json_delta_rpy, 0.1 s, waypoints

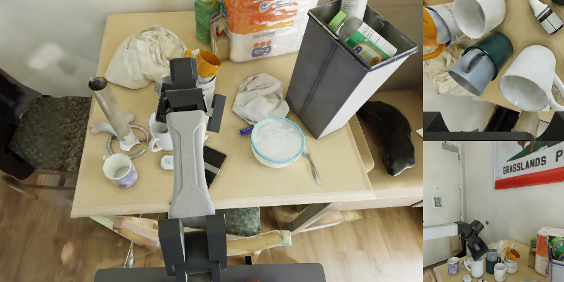R 587 115 202, 56 25 -79, -83 23 -51, 44. Camera 149 -9 788, 48 -2 -88, -4 -100 0

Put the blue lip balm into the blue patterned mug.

{"arm": {"position": {"x": -9.2, "y": -56.6, "z": -19.4}, "rotation": {"roll": -20.5, "pitch": 3.4, "yaw": 0.0}, "grip": 0.52}}
